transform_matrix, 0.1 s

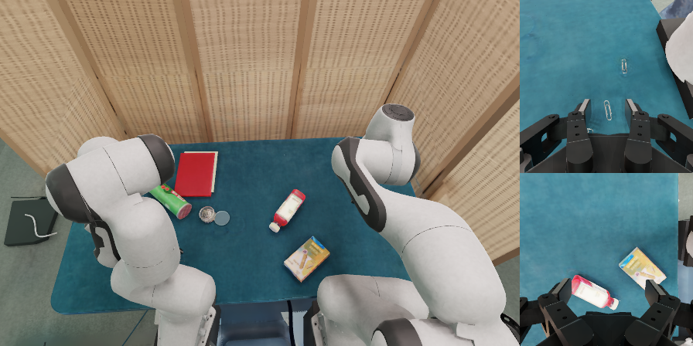R 331 -250 318, 0 3 -100, -100 3 0, 85. L 168 324 32, -7 -64 -77, -100 10 1, 41. Camera -181 16 1134, 56 3 -83, 7 -100 2
right matrix: -0.033 -0.999 -0.002 0.331 -0.999 0.033 0.029 -0.250 -0.029 0.003 -1.000 0.318; gripper: 0.085
left matrix: -0.068 -0.995 -0.071 0.168 -0.763 0.097 -0.639 0.324 0.643 0.011 -0.766 0.032; gripper: 0.041

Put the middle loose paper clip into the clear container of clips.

left matrix: -0.067 -0.995 -0.070 0.168 -0.763 0.097 -0.639 0.322 0.643 0.011 -0.766 0.031; gripper: 0.040
